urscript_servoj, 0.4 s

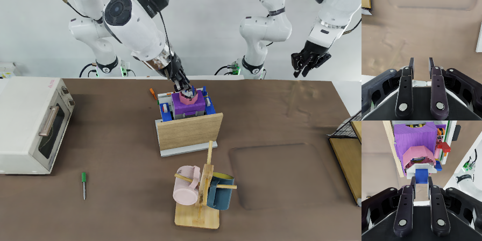R joints 14 13 16 -84 28 98 109, 492 5 339, -22 47 -85, -97 -18 15, 21. L joints -19 -28 11 -124 5 97 -10, 410 430 316, 0 0 -100, 11 -99 0, 28. Camera 1031 -35 884, -58 3 -81, 1 100 2
servoj([0.2402, 0.2193, 0.2708, -1.4576, 0.4808, 1.7074, 1.9050]) # right
rq_move(193) # right
servoj([-0.3346, -0.4937, 0.1915, -2.1657, 0.0864, 1.6974, -0.1812]) # left
rq_move(173) # left

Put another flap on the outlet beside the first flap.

servoj([0.2394, 0.2108, 0.2705, -1.4926, 0.4830, 1.7314, 1.8932]) # right
rq_move(255) # right
rq_move(174) # left
